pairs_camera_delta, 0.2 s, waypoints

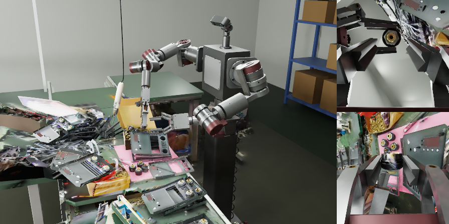R -131 70 1805, -2 96 -28, -20 27 94, 37. L -89 68 1798, -99 9 5, 8 96 -25, 48. Camera 880, 0 -94 -34

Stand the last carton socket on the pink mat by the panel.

R: position x=+1 y=+0 z=-2 rotation rx=+0.0 ry=-0.2 rz=-0.1 grip=-36 | L: position x=+0 y=-2 z=+1 rotation rx=-0.2 ry=+0.1 rz=+0.3 grip=+2
